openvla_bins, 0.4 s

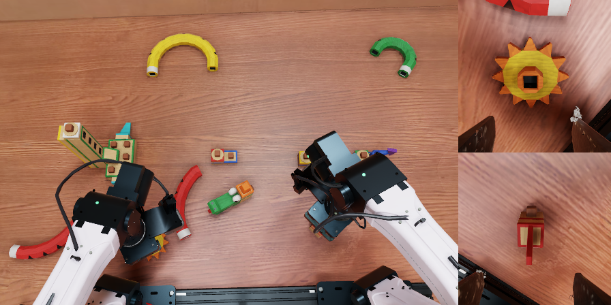R 201 126 774, 2 35 94, 74 -64 22, 61. L -181 182 810, 1 36 93, 47 82 -32, 52. Camera 908, -1 -34 -94

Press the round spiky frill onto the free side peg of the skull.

128 128 128 128 128 128 170 129 134 142 127 128 128 145
